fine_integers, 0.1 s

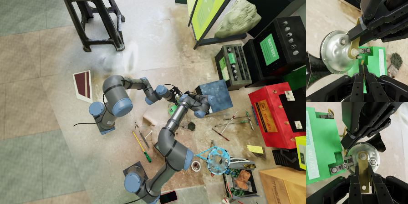R 682 72 136, -36 52 -78, 20 85 48, 19. L 616 57 128, 39 -38 -84, 3 -91 42, 3. Camera 281 -95 1440, 11 20 -97, 87 -49 0
68243,7228,13582,-1391,-26233,-7402,1932,61558,5731,12792,26637,1595,5326,310

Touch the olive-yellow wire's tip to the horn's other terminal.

68256,7174,13408,-1386,-26248,-7376,48,62026,5728,12505,26636,1602,5280,0
